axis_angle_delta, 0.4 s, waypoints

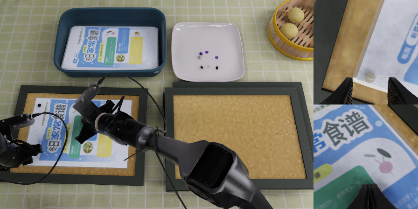R 335 213 24, 38 59 -72, 83 -55 -1, 0. L 201 364 41, 9 4 -100, 31 -95 -1, 30. Camera 3 -7 866, 41 1 -91, 2 -100 0

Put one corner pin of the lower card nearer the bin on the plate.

right position: -0.2 -0.2 -0.5; rotation: -0.78 0.62 0.05 1.7
left position: -0.2 -0.1 -1.5; gripper: 3.1
